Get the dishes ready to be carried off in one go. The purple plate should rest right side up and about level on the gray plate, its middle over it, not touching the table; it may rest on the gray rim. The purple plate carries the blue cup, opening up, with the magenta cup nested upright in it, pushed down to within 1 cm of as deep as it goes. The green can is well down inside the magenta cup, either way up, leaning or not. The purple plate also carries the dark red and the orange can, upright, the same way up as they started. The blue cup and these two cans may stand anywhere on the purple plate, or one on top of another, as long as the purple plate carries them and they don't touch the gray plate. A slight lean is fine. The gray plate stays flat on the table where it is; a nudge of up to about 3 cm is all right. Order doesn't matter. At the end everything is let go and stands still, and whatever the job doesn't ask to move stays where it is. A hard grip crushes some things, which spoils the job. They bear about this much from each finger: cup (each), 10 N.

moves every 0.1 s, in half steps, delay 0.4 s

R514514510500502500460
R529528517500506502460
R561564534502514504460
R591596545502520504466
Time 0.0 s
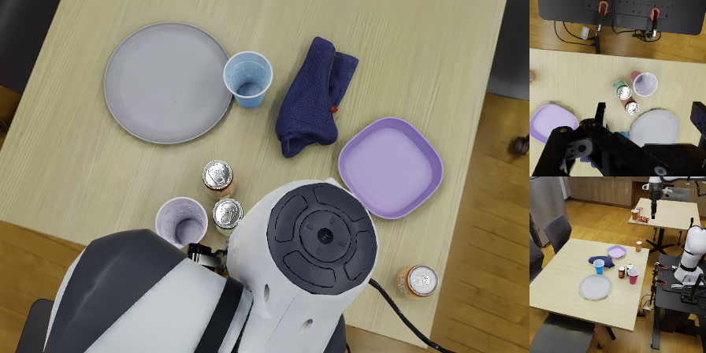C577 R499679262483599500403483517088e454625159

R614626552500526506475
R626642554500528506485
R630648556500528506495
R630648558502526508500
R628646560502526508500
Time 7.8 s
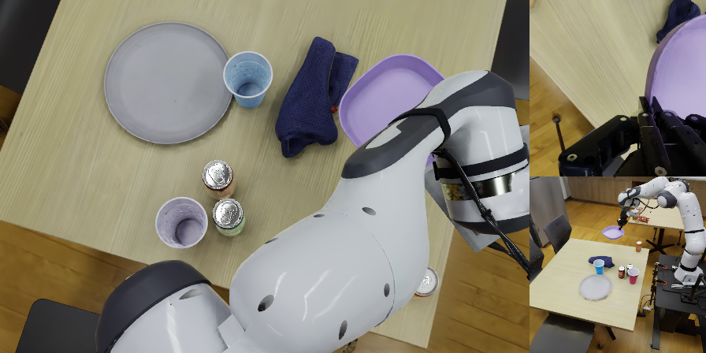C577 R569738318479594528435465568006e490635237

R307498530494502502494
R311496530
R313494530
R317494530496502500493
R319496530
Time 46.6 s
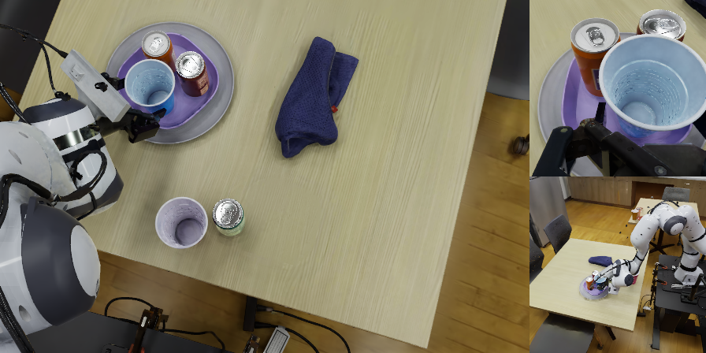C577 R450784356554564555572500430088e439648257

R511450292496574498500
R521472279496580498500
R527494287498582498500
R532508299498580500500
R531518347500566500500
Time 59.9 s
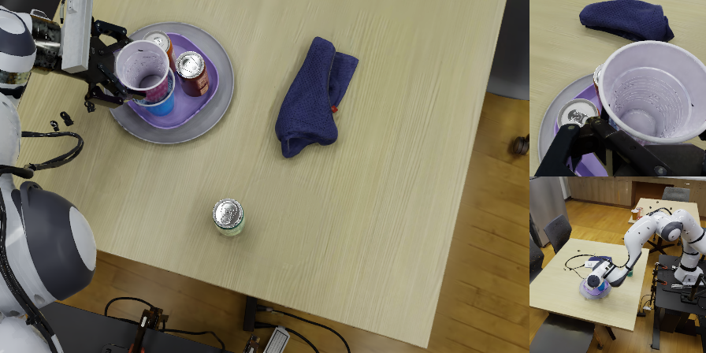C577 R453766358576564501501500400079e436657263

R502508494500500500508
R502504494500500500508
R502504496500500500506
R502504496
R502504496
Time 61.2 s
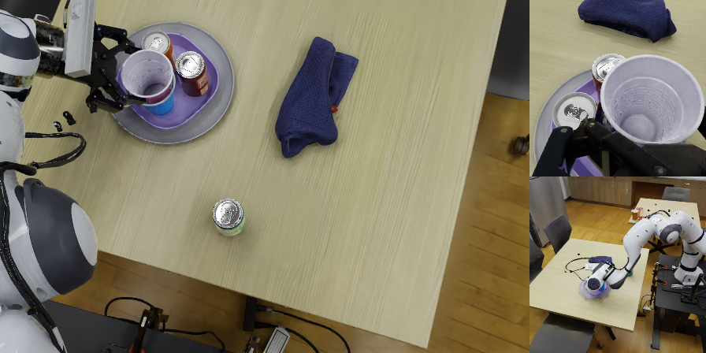C577 R453771358577564500501500400088e435660264

R438490496
R424460490
R417432483
R445410462498504506500
R476398441496506514500
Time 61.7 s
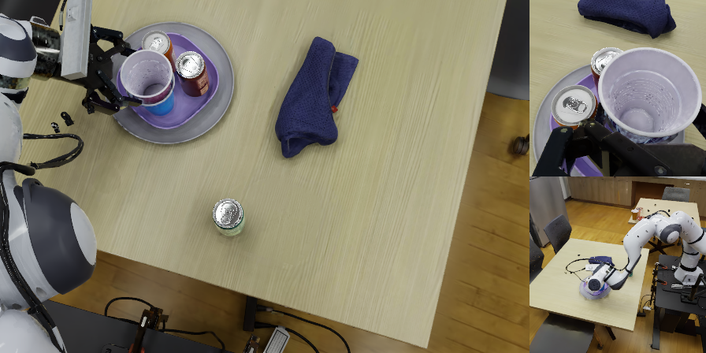C577 R450771358576565501501500400088e435660264

R535408401495506530500
R580424361493504544500
R613454336494502556500
R630472318494500560500
R634490312494498562500
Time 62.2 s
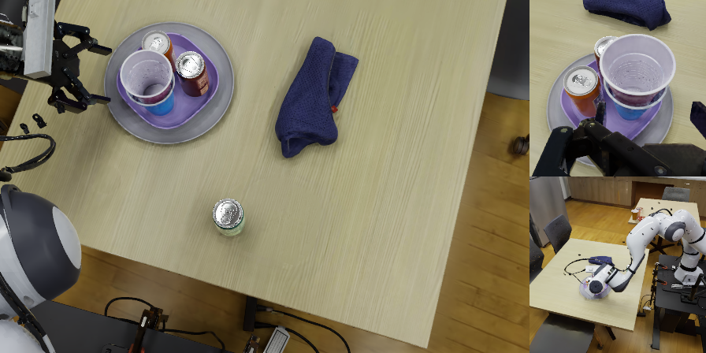C577 R439762356574568503502502400088e434654259

R626502312496498562500
R620512320498496562500
R619516332500496560500
R615522350502498558500
R612526364502498556500
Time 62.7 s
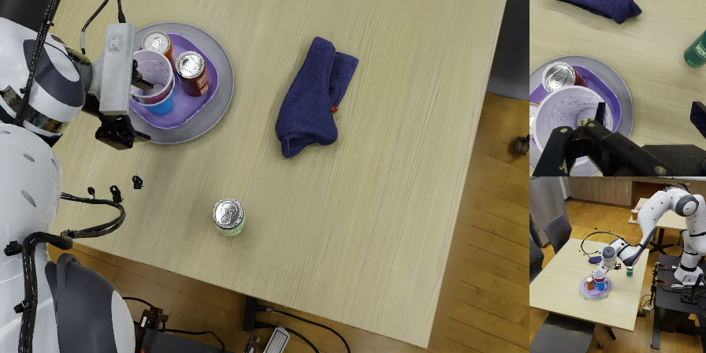C577 R460758334548588500499500400088e452631242

R585526391503496544500
R559524414505496534500
R526512449505496520500
R505502474504496512500
R496492490504496506500
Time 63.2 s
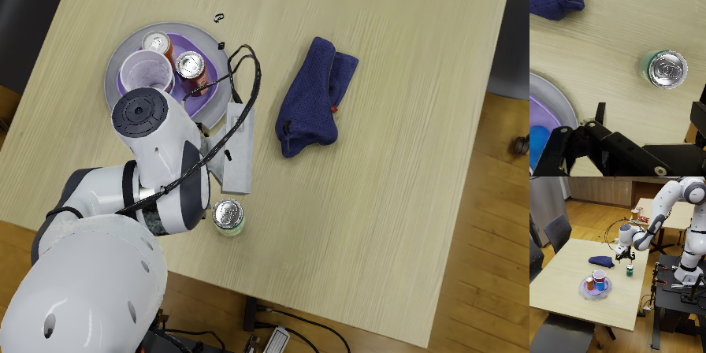C577 R483765307512599498498498400088e464621224

R494488496504496504500
R496486496
R496486496
R496488496
R498492496
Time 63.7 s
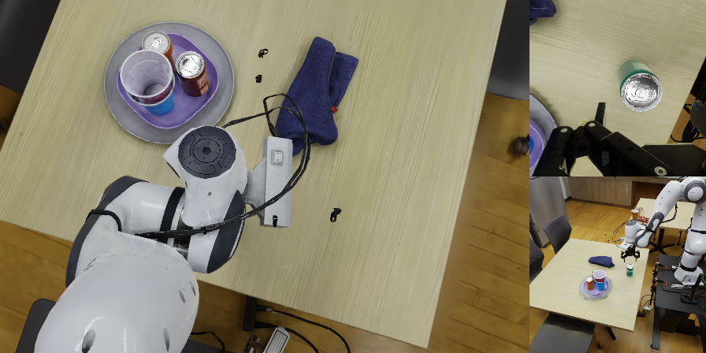C577 R489769299501600499499499400088e467620221

R498496498
hold
hold
hold
hold
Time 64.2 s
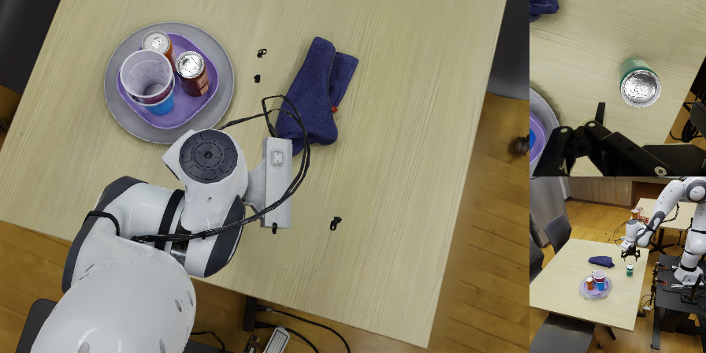C577 R488767298500600500500500400088e466620219

hold
hold
hold
hold
hold
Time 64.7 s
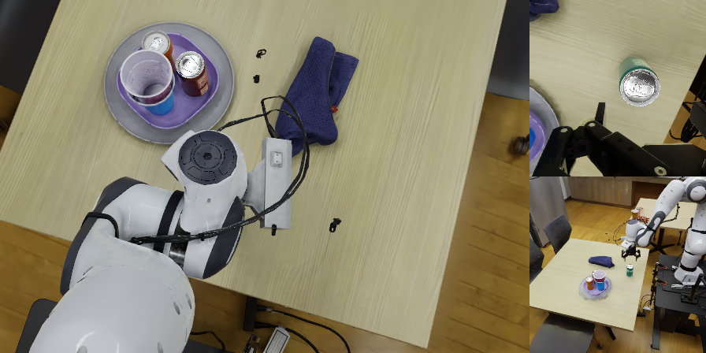C577 R488767298500600500500500400088e466620219

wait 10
R502514506
R504530510
R504560510
R506586512
R504588508
R504582508
R502562502
R502542498
R502522498
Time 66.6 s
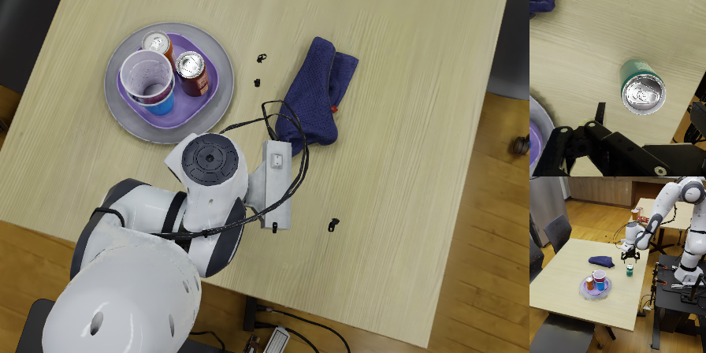C577 R488776299500600500501500400088e468622226

R502508500
hold
R502498502
hold
hold
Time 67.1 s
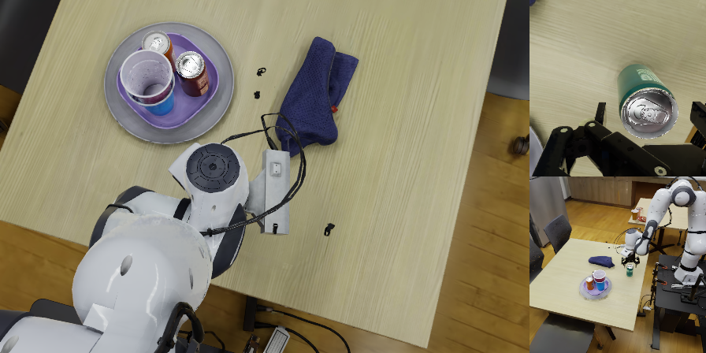C577 R488785298500600499501499400088e470627235

R500498498500500500460
R498498496500500500460
R496482494500500500460
R494466490500500500460
R486420498500500500460
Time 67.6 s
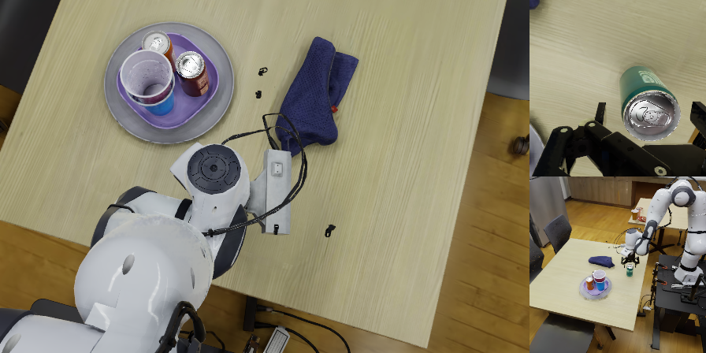C577 R489785298500600500500500400086e471627235

R480380505498500500460
R467340527498500500460
R457314547498500500460
R448308570
R439316582
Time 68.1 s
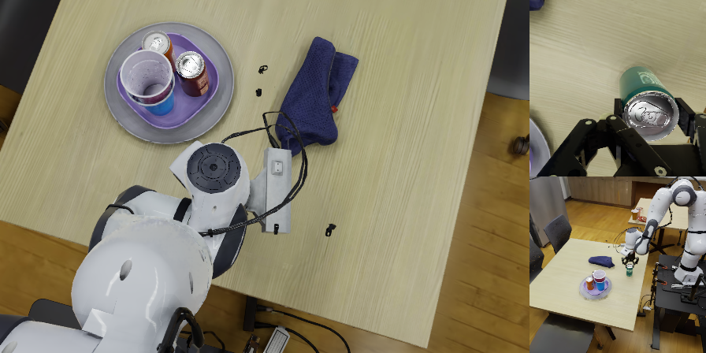C577 R489782299500600500500500400058e470625232

R431330592
R425346600
R423360610
R422368621496504502490
R416386633494504502490
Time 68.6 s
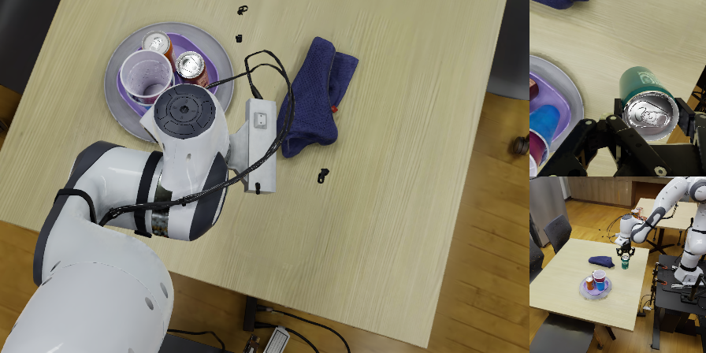C577 R480749313500600501502501400058e463618216

R412402643494504502490
R415442647492504502490
R419478649492504500490
R434536638492504498490
R448580628492504496490
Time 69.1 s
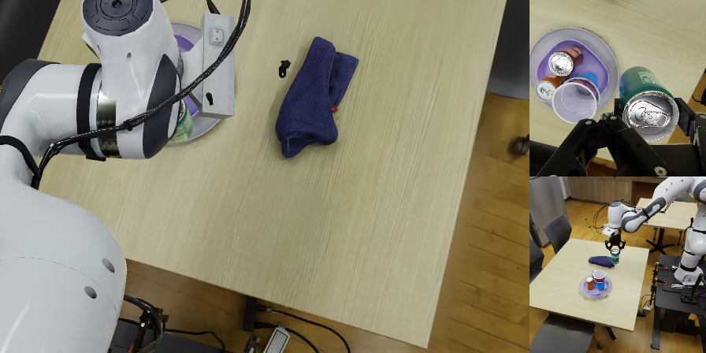C577 R467727331500600503502503400058e461619218

R469608593492504496490
R484618567494504496490
R493606546
R499590530500504494490
R499576522502502494490
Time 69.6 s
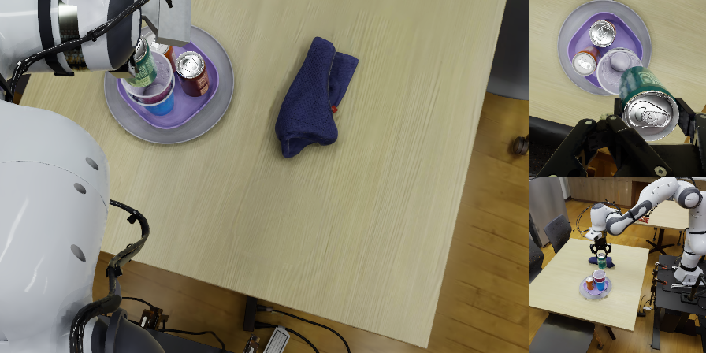C577 R453728353498600501502501400058e461627236

R499568518502502494490
R498560514
R498556510
R500546508
R500536506
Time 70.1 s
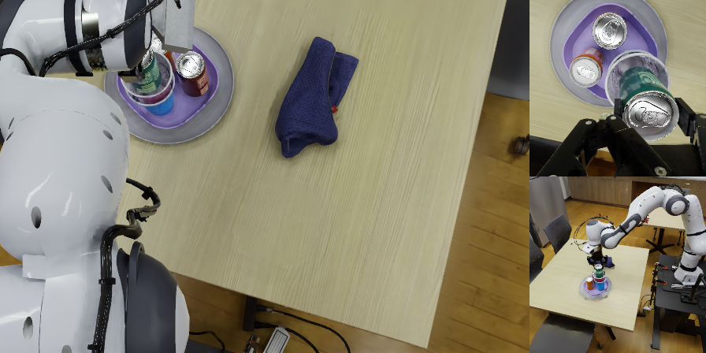C577 R452750358498600499501499400058e462636250

R500526500
R502518492
R502508492
R502500494
R502496498
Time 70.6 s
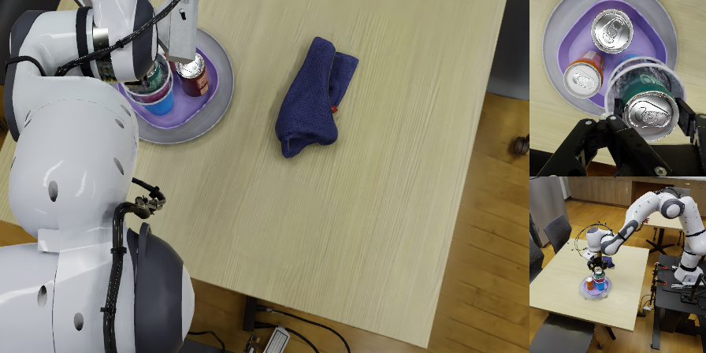C577 R452761359498600499501499400058e462640254

R502492500
R502492500
R502492500
R502492498
R500492498
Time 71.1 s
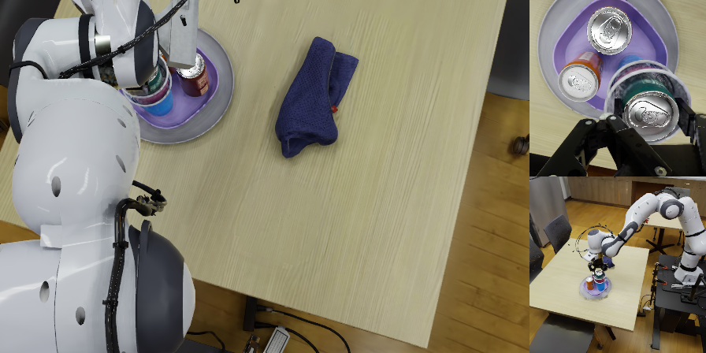C577 R452764358498600499501499400058e462641255

R498492496
R498492496
R500494496
R502496496
R502498496
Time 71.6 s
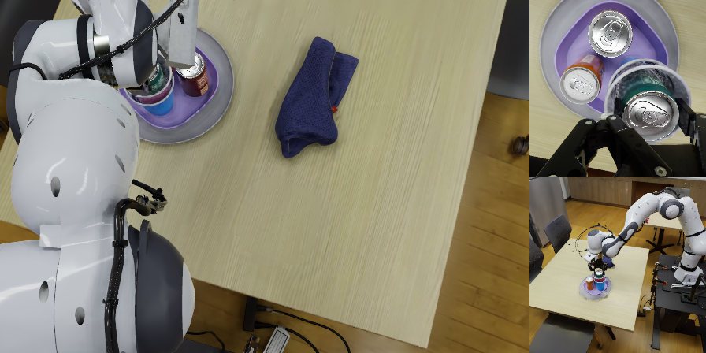C577 R452764359500600499500499400058e462641255

R502500496
R502502498
hold
hold
hold
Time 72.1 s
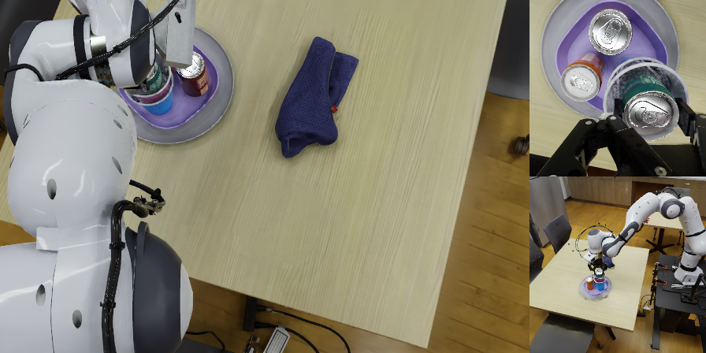C577 R452763359500600500500500400058e462641254

hold
R502502500500500500516
R502502500500500500516
R502484496500500500516
R502466490500500500510
R500428488500500500515
R499394484498500500515
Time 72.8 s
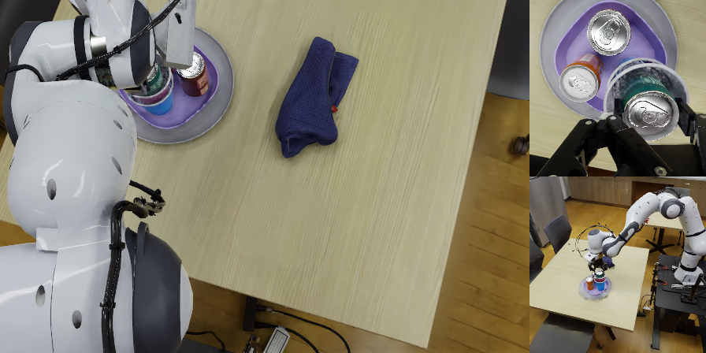C577 R452763358500600499500499400060e462640254

R498392488496500502512
R496402494
R492442498496500504500
R490478500494500506500
R488502500494500506500
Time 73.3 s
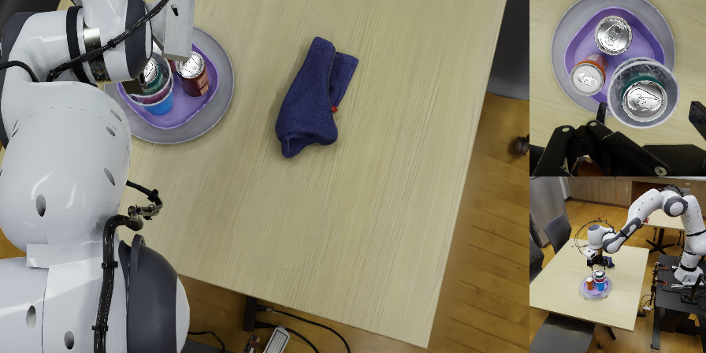C577 R453752359501600502500501400087e461637250

R488512500494500506500
R488512502494500506500
R488512502494500506500
R490510504494500506500
R494508508496500506500
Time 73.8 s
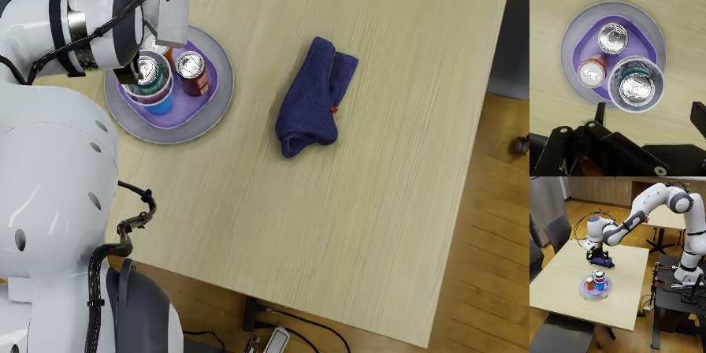C577 R454741358503600502500502400088e461632245

R496504510
R498502508
R498500504
hold
hold
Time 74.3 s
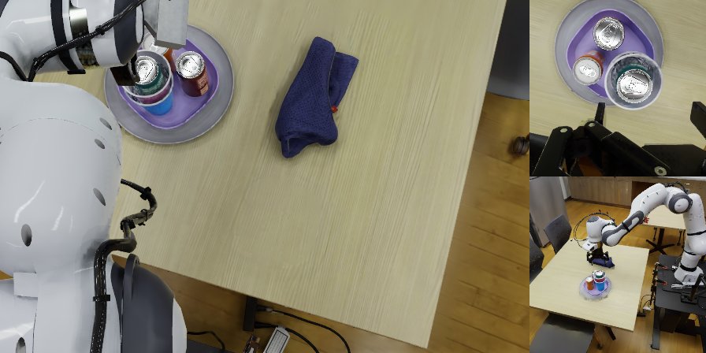C577 R452743358500600500499500400088e461633246

hold
hold
hold
hold
hold
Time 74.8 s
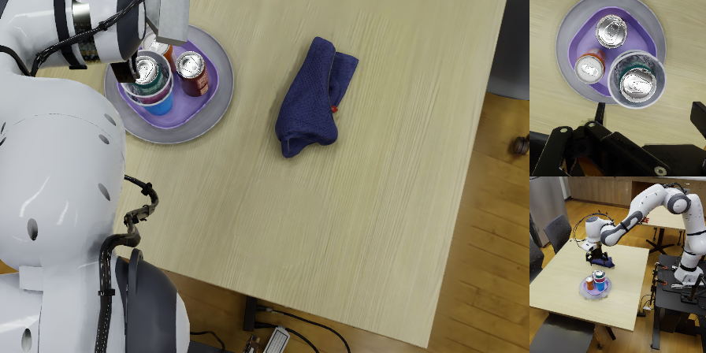C577 R452743359499600499500499400088e462634247

hold
hold
hold
hold
hold
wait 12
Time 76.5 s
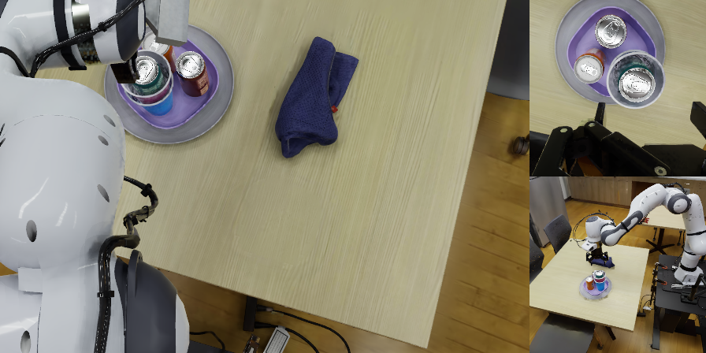C577 R452743358499600499500499400088e462634247

done
